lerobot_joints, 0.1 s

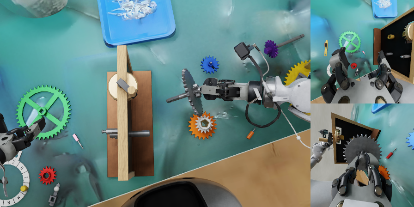R joints -62 -28 29 -86 27 -34 24, 374 -173 128, 40 87 -27, 22 -38 -90, 19. L joints 24 -6 -6 -122 -6 16 -22, 402 263 231, 55 -35 -76, -26 -93 25, 85. Camera 233 5 946, 17 -5 -98, -30 -96 0
{"right_j1.pos": -62.5, "right_j2.pos": -28.1, "right_j3.pos": 29.1, "right_j4.pos": -85.5, "right_j5.pos": 26.5, "right_j6.pos": -33.8, "right_j7.pos": 23.5, "right_grip.pos": 16, "left_j1.pos": 24.1, "left_j2.pos": -5.6, "left_j3.pos": -5.5, "left_j4.pos": -122.2, "left_j5.pos": -6.3, "left_j6.pos": 16.1, "left_j7.pos": -22.0, "left_grip.pos": 71}

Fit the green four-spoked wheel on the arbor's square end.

{"right_j1.pos": -65.2, "right_j2.pos": -31.9, "right_j3.pos": 29.1, "right_j4.pos": -84.0, "right_j5.pos": 32.1, "right_j6.pos": -35.7, "right_j7.pos": 20.9, "right_grip.pos": 0, "left_j1.pos": 24.1, "left_j2.pos": -5.6, "left_j3.pos": -5.5, "left_j4.pos": -122.2, "left_j5.pos": -6.3, "left_j6.pos": 16.1, "left_j7.pos": -22.0, "left_grip.pos": 71}
